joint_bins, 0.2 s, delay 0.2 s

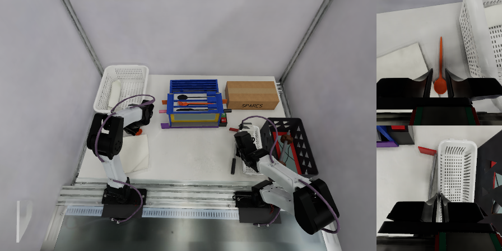R joints 26 60 23 -14 25 18, 241 -255 46, 70 -12 -71, -5 -99 12, 7. L joints -13 109 66 -47 -52 -93, 343 344 38, 17 76 -63, 98 -18 5, 32. Camera -171 2 960, 51 2 -86, 3 -100 0

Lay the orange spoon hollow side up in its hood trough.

128 128 128 128 128 128 0 128 131 126 133 128 129 93
